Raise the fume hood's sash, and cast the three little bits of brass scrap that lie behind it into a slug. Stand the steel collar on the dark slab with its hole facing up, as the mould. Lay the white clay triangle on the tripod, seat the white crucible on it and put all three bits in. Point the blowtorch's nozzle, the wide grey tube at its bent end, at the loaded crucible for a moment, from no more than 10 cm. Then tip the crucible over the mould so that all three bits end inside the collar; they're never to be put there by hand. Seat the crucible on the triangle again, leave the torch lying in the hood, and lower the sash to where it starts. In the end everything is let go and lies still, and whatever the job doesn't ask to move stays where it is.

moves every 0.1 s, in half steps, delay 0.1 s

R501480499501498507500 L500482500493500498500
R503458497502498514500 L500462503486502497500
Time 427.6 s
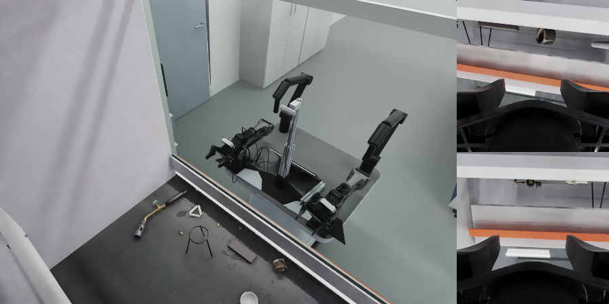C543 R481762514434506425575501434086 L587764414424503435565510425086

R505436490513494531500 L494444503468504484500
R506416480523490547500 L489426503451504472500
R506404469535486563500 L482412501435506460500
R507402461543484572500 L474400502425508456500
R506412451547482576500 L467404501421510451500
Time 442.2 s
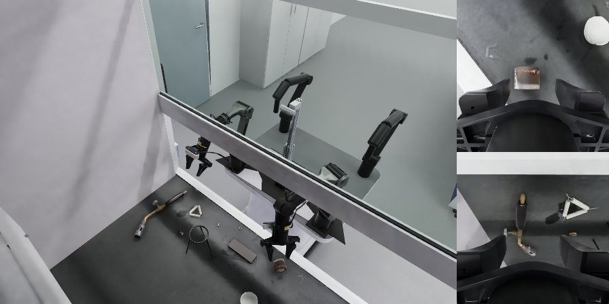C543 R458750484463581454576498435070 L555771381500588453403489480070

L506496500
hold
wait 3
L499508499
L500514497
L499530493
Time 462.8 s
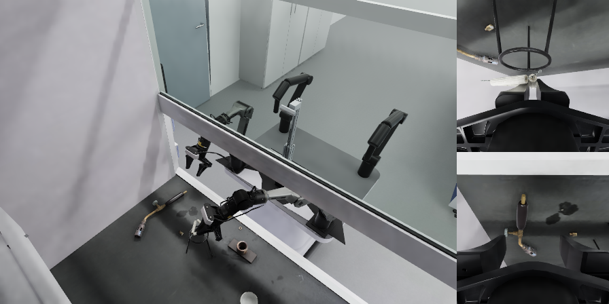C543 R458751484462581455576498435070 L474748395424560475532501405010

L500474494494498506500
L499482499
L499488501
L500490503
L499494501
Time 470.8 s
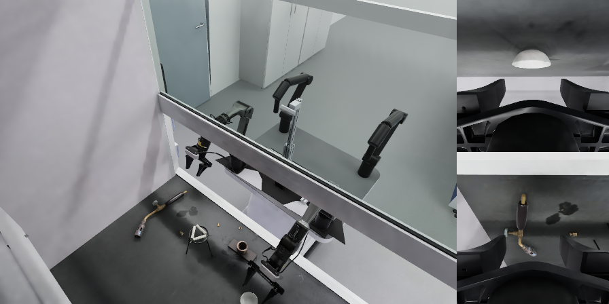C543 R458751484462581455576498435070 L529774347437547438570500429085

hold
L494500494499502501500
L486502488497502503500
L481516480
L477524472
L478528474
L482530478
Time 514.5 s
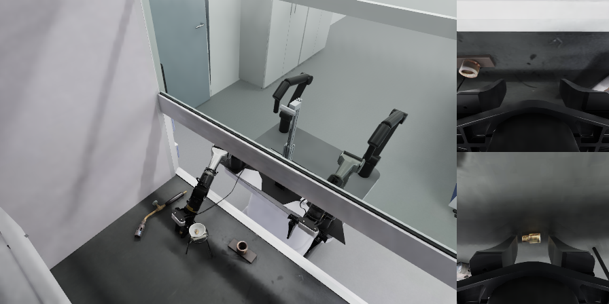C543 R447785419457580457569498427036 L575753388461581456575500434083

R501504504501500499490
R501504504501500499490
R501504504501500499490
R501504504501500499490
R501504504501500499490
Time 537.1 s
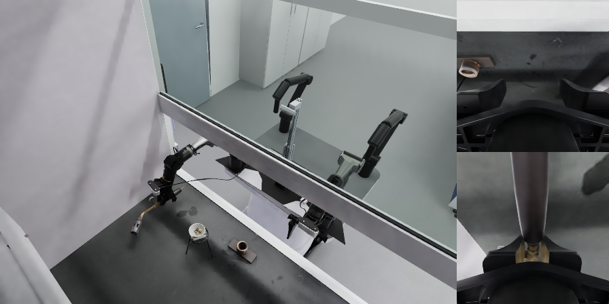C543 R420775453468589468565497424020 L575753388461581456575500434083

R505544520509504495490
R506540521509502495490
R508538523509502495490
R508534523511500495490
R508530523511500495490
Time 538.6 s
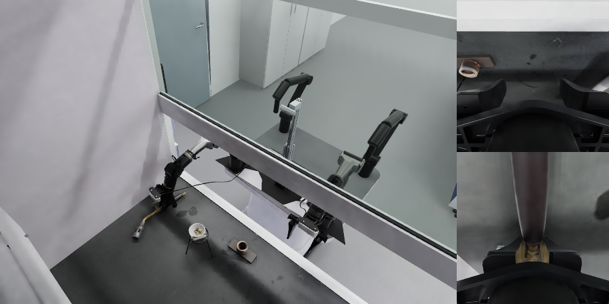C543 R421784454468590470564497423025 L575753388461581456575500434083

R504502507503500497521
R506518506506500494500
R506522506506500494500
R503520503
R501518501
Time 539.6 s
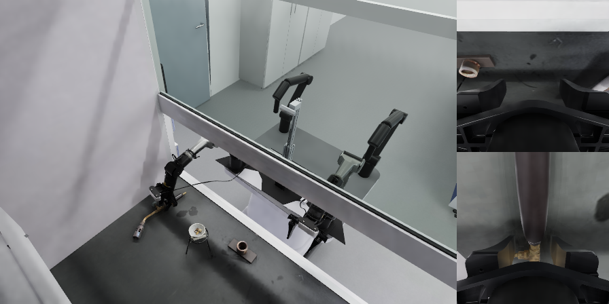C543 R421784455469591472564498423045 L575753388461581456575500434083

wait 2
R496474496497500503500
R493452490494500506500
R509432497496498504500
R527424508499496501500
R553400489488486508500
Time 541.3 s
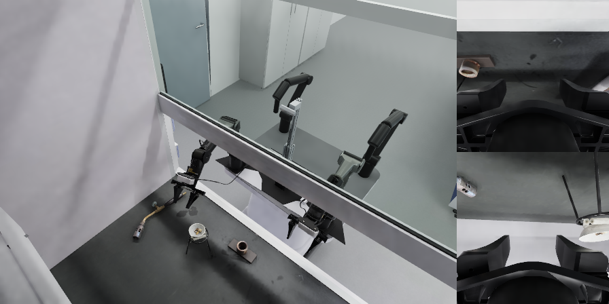C543 R453742428466552422591496458070 L575753388461581456575500434083

R571430427453486520506
R567432431454488519500
R563436432456490517500
R554452438459492514500
R545466443464494512500
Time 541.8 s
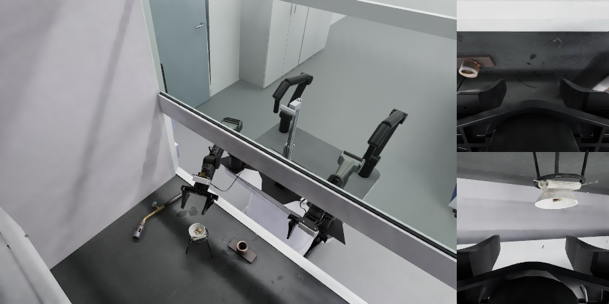C543 R469732413471525408595500470085 L575753388461581456575500434083

R530482456471498508500
R516494468477500505500
R505494479482502504500
R500492489484502501500
R499486493487502501500
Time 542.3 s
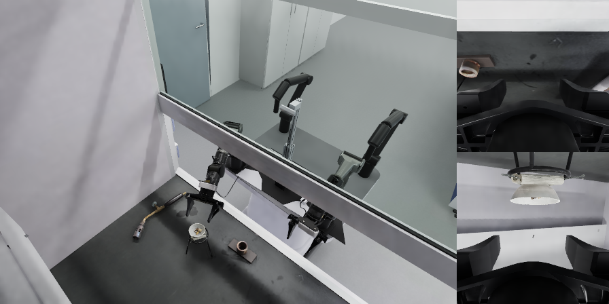C543 R472734407472517405596501472085 L575753388461581456575500434083

R502480496487502501500
R502478496487502501500
R502478496487502501500
R502478496487502501500
R500482497489500503500
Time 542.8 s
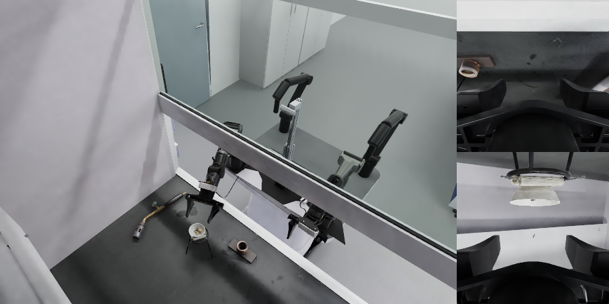C543 R473733406472515405596500472085 L575753388461581456575500434083

R499488499493500501500
R499494499
hold
hold
hold
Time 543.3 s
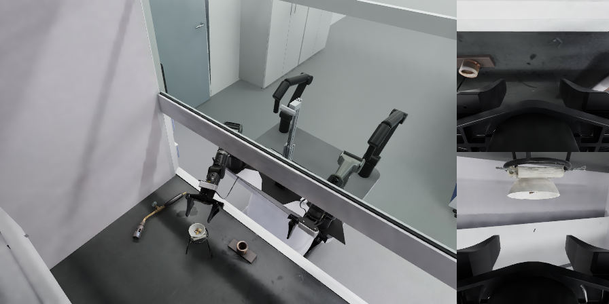C543 R473732406472512405596499472085 L575753388461581456575500434083

hold
hold
R500506497
R499516493
R496534487
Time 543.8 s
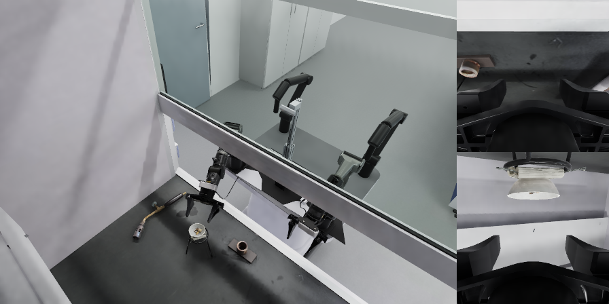C543 R473732405472512405596500472085 L575753388461581456575500434083

R493548481
R494558479
R494558479
R495548483
R496538487
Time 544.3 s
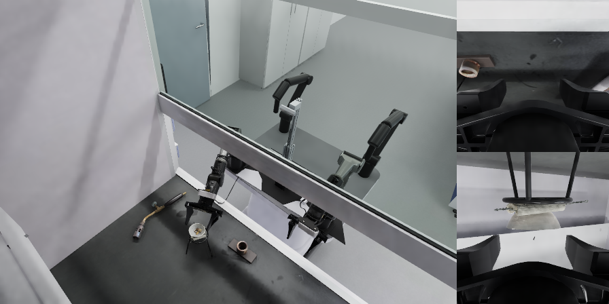C543 R471743401472513405596500472085 L575753388461581456575500434083

R499522493
R499512496
hold
hold
R501496501
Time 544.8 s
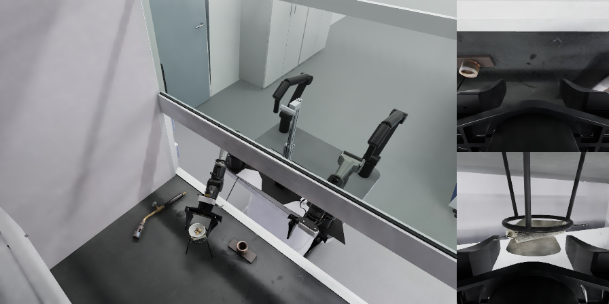C543 R471747400472513405596500472085 L575753388461581456575500434083

R500494503
R500496503
R500496503
R501496501500500500495
R501494501499500501495
R501494501499500501490
R500496500500500500490
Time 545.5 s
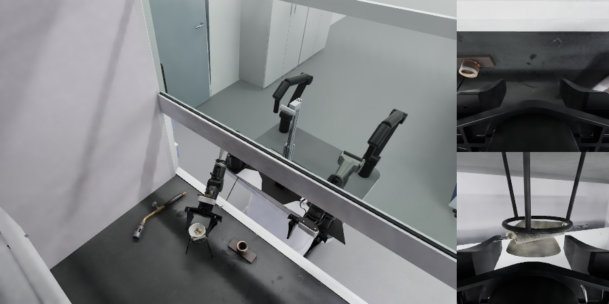C543 R471748400472513405596499471079 L575753388461581456575500434083

R499496501499500499490
R500496500499500499490
R500496500500500500490
R501496501500500500490
R500496500500500500495
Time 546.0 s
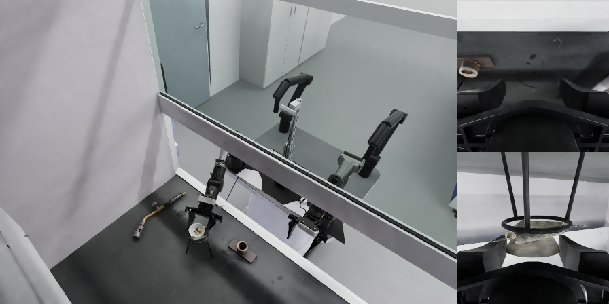C543 R471748400472513405596499472066 L575753388461581456575500434083

R500496500500500500495
R500496500500500500495
R500498500500500500505
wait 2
R499482499496500501500
R499466496493500501500
R500446497493502501500
R500430497491502503500
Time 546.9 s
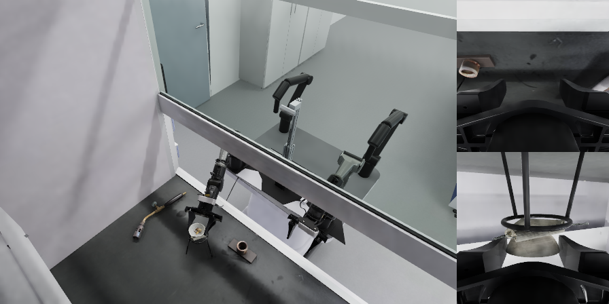C543 R471746400472512405596499472066 L575753388461581456575500434083

R506424500498500504500
R513428502501498504500
R530452502513492507500
R542474504521486510500
R555500503529484514500
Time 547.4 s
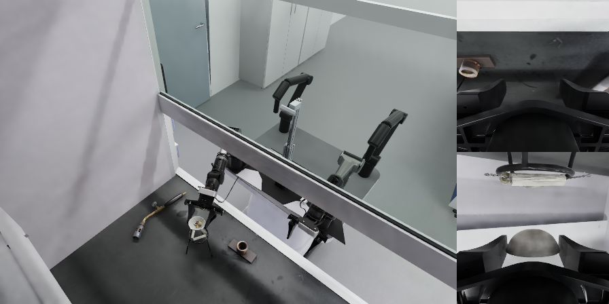C543 R474733400474515405597503474066 L575753388461581456575500434083

R562516502534482515500
R565526499535480519500
R565530499535482522500
R562530499530482523500
R559528499530484523500
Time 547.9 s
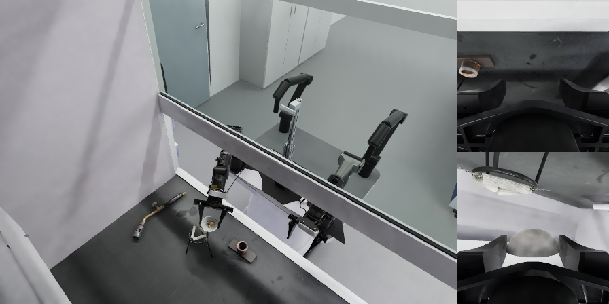C543 R487738401484535408598520491066 L575753388461581456575500434083

R557528499529486522500
R557532499529486525500
R561544497532486525500
R562554496533486526500
R564570497537488528500
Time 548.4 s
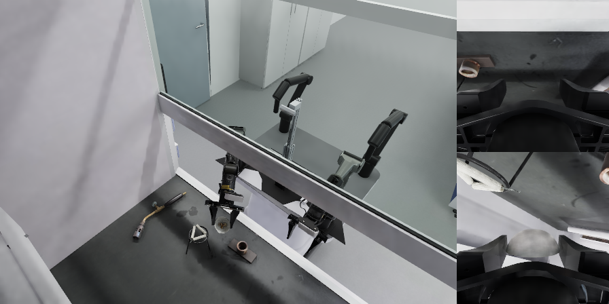C543 R500741401488549414594535506066 L575753388461581456575500434083

R564578500539488529500
R555594506539490529500
R548608510539494529500
R528598506528498521500
R511584503519500515500
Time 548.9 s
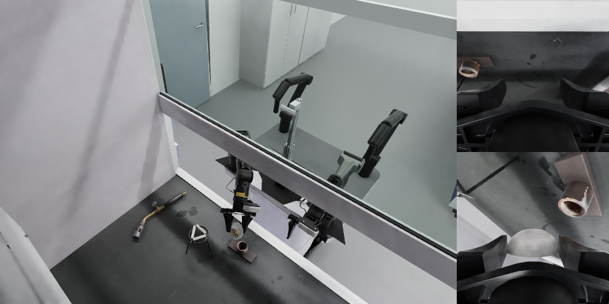C543 R512753402486563424586547522066 L575753388461581456575500434083

R500562503513502507500
R489548503508502506500
R489536503507502504500
R491530503507502504500
R490528504507502504500
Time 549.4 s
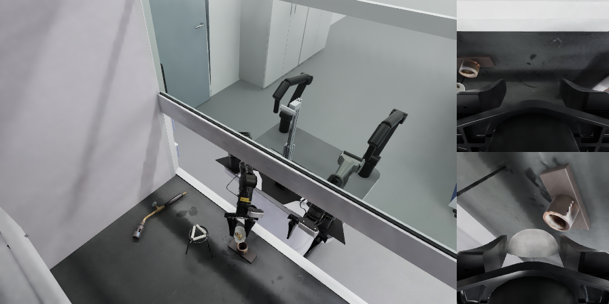C543 R515759402485565426584548525066 L575753388461581456575500434083

R489528503507502504500
R490526504507502504500
R490526504507502504500
R490524504507502504500
R493518501506502503500
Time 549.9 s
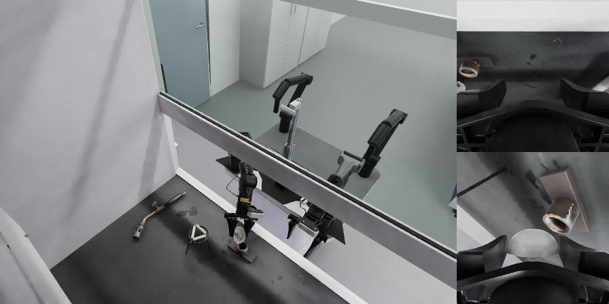C543 R514761402484566427584549525066 L575753388461581456575500434083

R494512503
R497506503
R497500503
hold
hold
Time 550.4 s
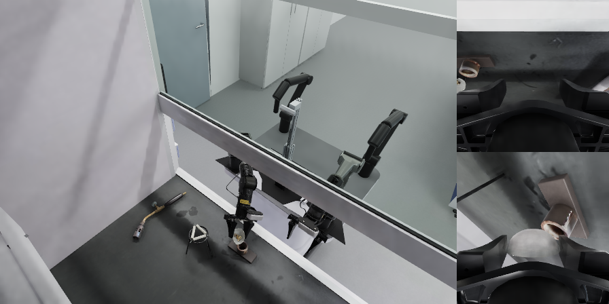C543 R514763402483567428583549526066 L575753388461581456575500434083

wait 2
R497498497501496504500
R496498496503492509500
R495498489505482523500
R495496483508474534500
R496496479509468541500
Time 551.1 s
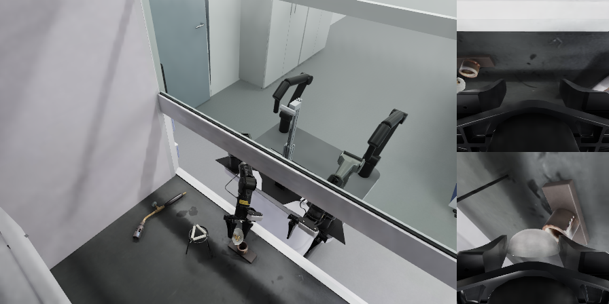C543 R512764401482568429576556533066 L575753388461581456575500434083

R499498479510466543500
R502498482510466540500
R505496485507468537500
R507494487506470533500
R509494489505474528500
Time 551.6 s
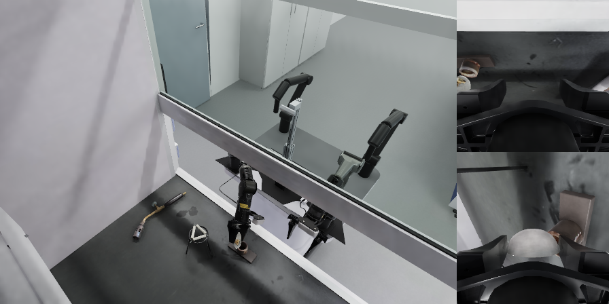C543 R513765398480568430550569553066 L575753388461581456575500434083

R512490489504476527500
R513490490505476526500
R513490490505476526500
R513490493505476526500
R516490493505476526500
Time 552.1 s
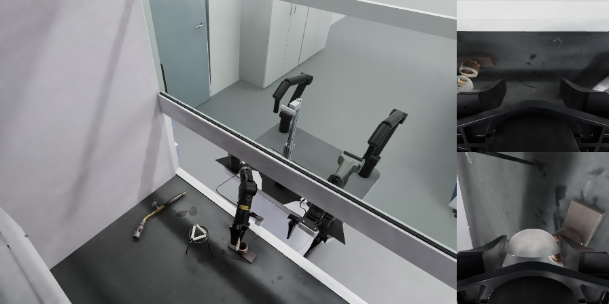C543 R513765397480568430528573563066 L575753388461581456575500434083

R516488493505476526500
R519490493505476526500
R517490495505476526500
R517490495505476526500
R517490495505476526500
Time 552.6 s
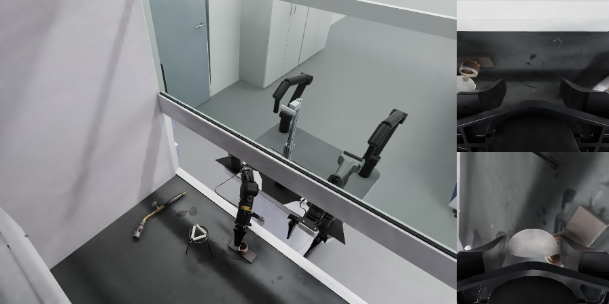C543 R515765396480568430507572569066 L575753388461581456575500434083

R517490495506474527500
R516490496506474527500
R517490498505472528500
R518492499506474527500
R520494498506472527500
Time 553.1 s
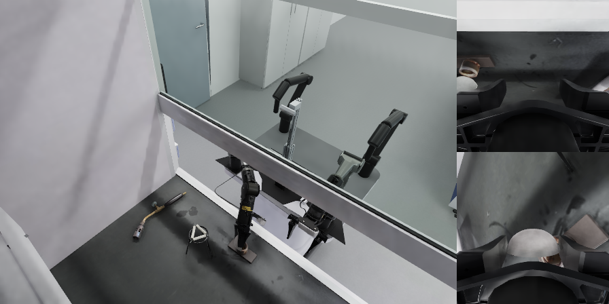C543 R516765396480568430482568571066 L575753388461581456575500434083

R520494498506472530500
R520494498506470530500
R521494499506470530500
R518492499506468533500
R520494501506468533500
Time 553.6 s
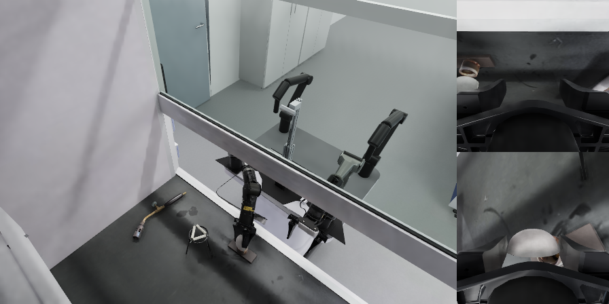C543 R518765396480569430459559569066 L575753388461581456575500434083

R518494499505472528500
R517494500504476524500
R514494500501484516500
R511494500500490508500
R508494500498494504500
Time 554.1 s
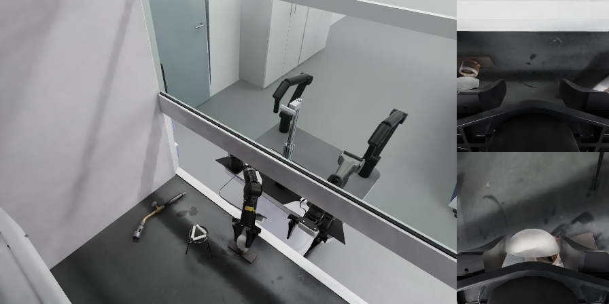C543 R520766396481569430441549564066 L575753388461581456575500434083

R508492500500494503500
R508492500500494503500
R508492500
R508492500
R508492500
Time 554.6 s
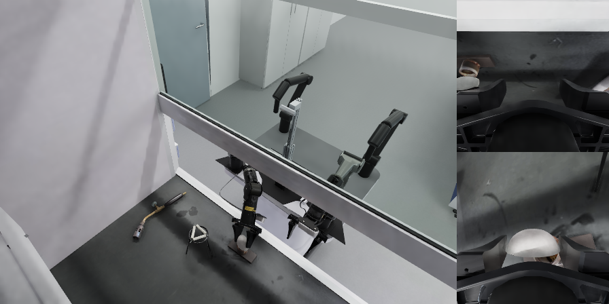C543 R520766396481569430438547563066 L575753388461581456575500434083

R506494500
R503494500
R500492500
R500494500
R500492500
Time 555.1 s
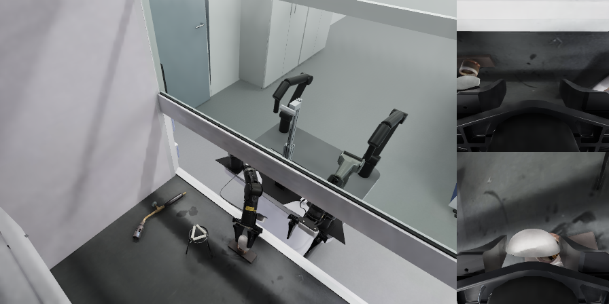C543 R521766396482569430438548563066 L575753388461581456575500434083

R500494500
R500496500
hold
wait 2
R500468494494502500500
R502436490487502498500
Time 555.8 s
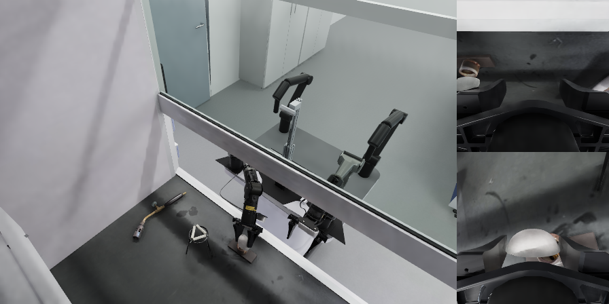C543 R521764396482568429438549562066 L575753388461581456575500434083

R486412497488508481500
R471408508491514467500
R453436520497522445500
R431466526502528429500
R427476522499530424500
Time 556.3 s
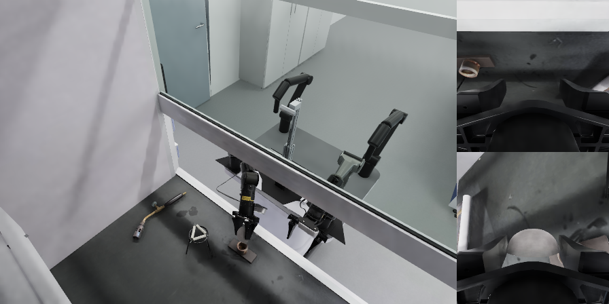C543 R516747396490566426459565564066 L575753388461581456575500434083

R435472515494532421500
R445468511491530423500
R453466509489528425500
R456472506489526428500
R457478505491524429500
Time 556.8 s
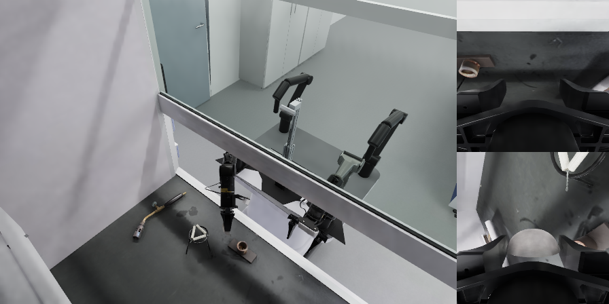C543 R502739399503563423507577563066 L575753388461581456575500434083

R457484505492524428500
R459486503492522428500
R460488502492522428500
R463490502492522428500
R463492502494522426500
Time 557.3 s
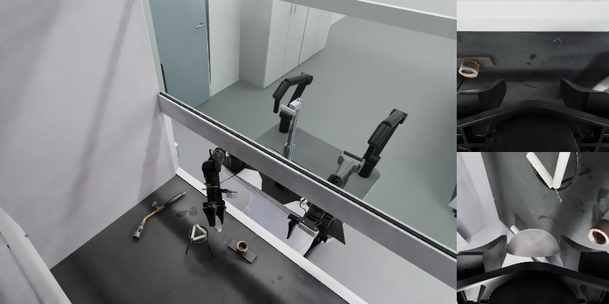C543 R491736401513556418547569555066 L575753388461581456575500434083

R462492500492522425500
R460494502494522423500
R460498502494522423500
R462500500492520422500
R463500499492520422500
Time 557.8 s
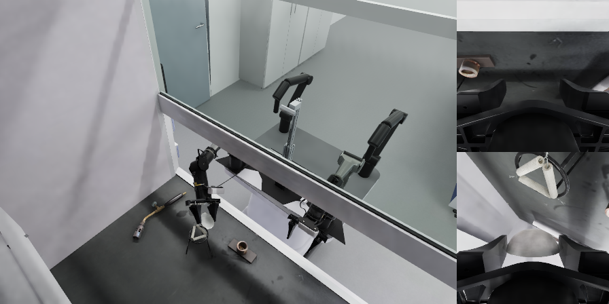C543 R482735403519547414576548544066 L575753388461581456575500434083

R465500498492518422500
R466500496492518422500
R472502491493514429500
R476506487493512435500
R486510480494508448500
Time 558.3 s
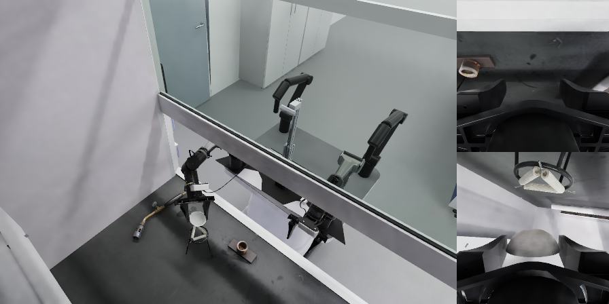C543 R472733403522534409595515528066 L575753388461581456575500434083

R495510474493504457500
R503520477497500467500
R509524480498498472500
R512516486499498476500
R513508490498496477500
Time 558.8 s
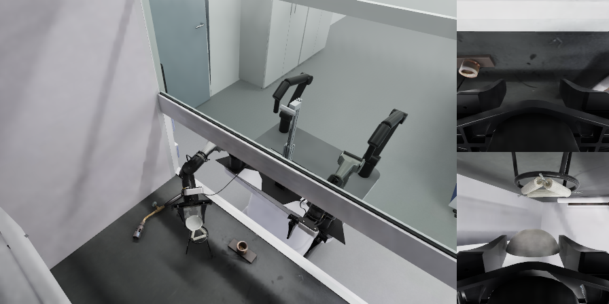C543 R470736401521531407597506524066 L575753388461581456575500434083

R513504493498496477500
R513504493499496479500
R516502493499496479500
R516502493498496480500
R514500495498496483500
